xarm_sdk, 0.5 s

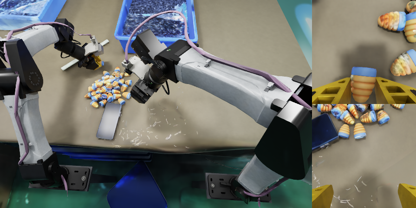R 304 24 141, 22 38 -90, 86 -50 0, 72. L 506 275 32, 18 -54 -82, -97 -25 -5, 24. Camera 3 -40 617, 45 4 -89, 5 -100 -2
right.set_servo_cartesian([304.1, 24.4, 141.1, 180.0, -26.4, 59.9])
right.set_gripper_position(648)
left.set_servo_cartesian([505.8, 275.1, 32.3, -176.6, -34.6, -77.5])
left.set_gripper_position(216)

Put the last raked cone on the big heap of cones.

right.set_servo_cartesian([304.2, 24.5, 139.4, 180.0, -26.2, 59.8])
right.set_gripper_position(651)
left.set_servo_cartesian([449.1, 272.3, 29.9, -175.7, -35.5, -82.7])
left.set_gripper_position(0)
